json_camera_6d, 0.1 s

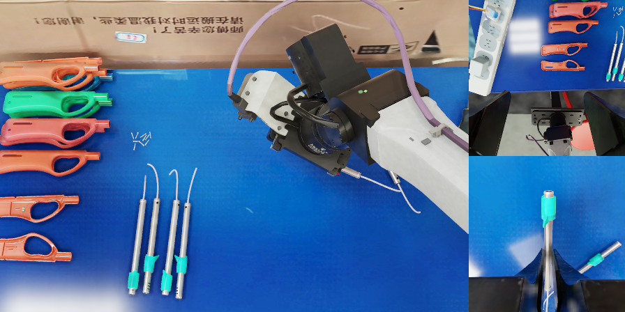R 112 -2 815, -25 12 96, 42 -88 22, 8. L -354 -40 552, 2 -11 99, 100 4 -1, 87. Camera 817, 0 -36 -93
{"right": {"position": [0.112, -0.002, 0.815], "rotation": [-0.871, -0.461, -0.170, 0.421, -0.879, 0.223], "gripper": 0.008}, "left": {"position": [-0.354, -0.040, 0.552], "rotation": [0.035, -0.993, -0.110, 0.999, 0.037, -0.012], "gripper": 0.087}}

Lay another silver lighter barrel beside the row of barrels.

{"right": {"position": [0.064, 0.026, 0.786], "rotation": [-0.954, 0.034, -0.298, -0.107, -0.967, 0.232], "gripper": 0.000}, "left": {"position": [-0.354, -0.040, 0.552], "rotation": [0.036, -0.993, -0.110, 0.999, 0.037, -0.013], "gripper": 0.087}}
